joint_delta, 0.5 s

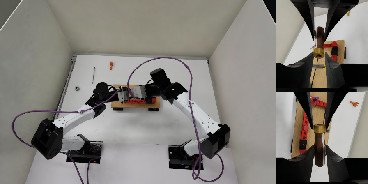R joints 37 86 82 -46 -22 -68, 293 -40 238, 26 66 -70, 84 20 50, 26. L joints -33 74 40 29 42 30, 283 10 237, 26 -96 -7, -88 -21 -42, 25. Camera -108 -23 984, 47 2 -88, 5 -100 0

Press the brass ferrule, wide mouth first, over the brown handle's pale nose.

R503504508499491497488 L494507505502502499488
